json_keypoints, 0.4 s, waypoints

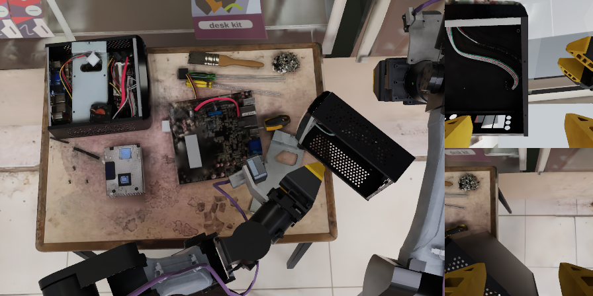R 405 -287 264, 43 3 -90, 8 -100 0, 50. L 265 -161 169, 78 -63 -3, 1 -2 100, 66. Camera 54 -22 1052, 27 1 -96, 6 -100 0
{"right": {"points": [353.0, -291.1, 372.3, 401.8, -252.0, 264.0, 407.7, -321.9, 264.1]}, "left": {"points": [172.1, -84.9, 171.6, 265.9, -161.6, 211.3, 264.7, -159.5, 125.7]}}

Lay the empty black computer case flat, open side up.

{"right": {"points": [352.8, -291.1, 372.2, 401.6, -252.2, 263.9, 407.4, -321.6, 264.0]}, "left": {"points": [232.0, -130.6, 179.6, 325.7, -206.6, 220.6, 325.1, -205.2, 134.6]}}
